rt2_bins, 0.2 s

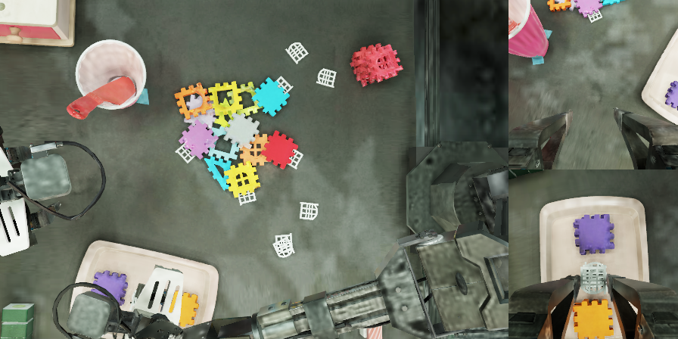R -162 74 59, 7 30 -95, 96 -28 -2, 27. L 20 204 105, 11 -37 -92, -95 -30 1, 51. Camera 13 3 840, 4 -13 -99, 0 -99 13

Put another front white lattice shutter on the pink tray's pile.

0 128 128 124 128 128 128 144 128 128 128 128 128 128 0
